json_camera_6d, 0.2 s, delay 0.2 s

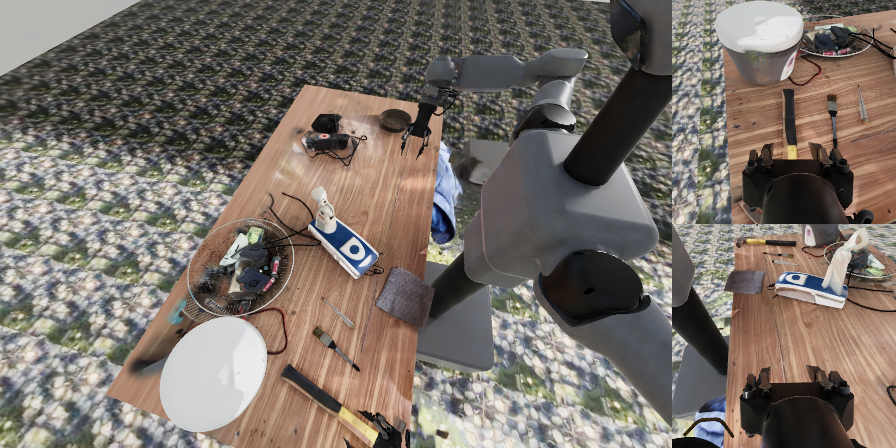R 280 -257 964, -27 90 34, -91 -35 22, 55. L 38 451 559, -55 13 83, 53 -72 46, 56. Camera 824, 0 -54 -84
{"right": {"position": [0.280, -0.257, 0.964], "rotation": [-0.316, 0.246, -0.916, -0.910, -0.353, 0.219], "gripper": 0.055}, "left": {"position": [0.038, 0.451, 0.559], "rotation": [-0.653, -0.684, -0.324, 0.525, -0.718, 0.457], "gripper": 0.056}}

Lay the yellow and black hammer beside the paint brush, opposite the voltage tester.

{"right": {"position": [0.280, -0.257, 0.964], "rotation": [-0.318, 0.247, -0.915, -0.909, -0.355, 0.219], "gripper": 0.056}, "left": {"position": [0.044, 0.446, 0.545], "rotation": [-0.658, -0.682, -0.320, 0.525, -0.719, 0.455], "gripper": 0.056}}
